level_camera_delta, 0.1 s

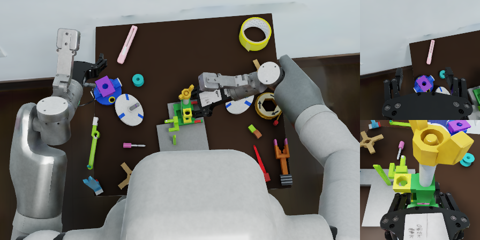R 22 1191 393, -86 49 -15, -17 0 99, 35. L -228 987 447, 6 59 81, 100 2 -9, 70. Camera 1291, 0 96 28, 100 0 0

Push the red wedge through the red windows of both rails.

R536502501501501495501
